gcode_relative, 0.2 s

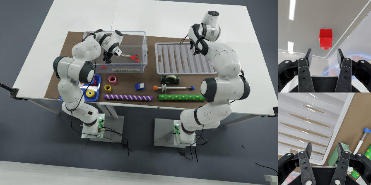R 556 -397 248, 0 1 -100, -91 -41 0, 59. L 505 356 80, -19 46 -86, -91 -42 -2, 53. Camera -240 -4 1171, 39 2 -92, 7 -100 1

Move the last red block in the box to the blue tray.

T1 G91 G1 X0.0 Y0.0 Z0.0 A0.0 B0.0 C0.0 S58.9
T2 G91 G1 X0.2 Y-0.4 Z-0.9 A0.2 B0.0 C-0.3 S54.1
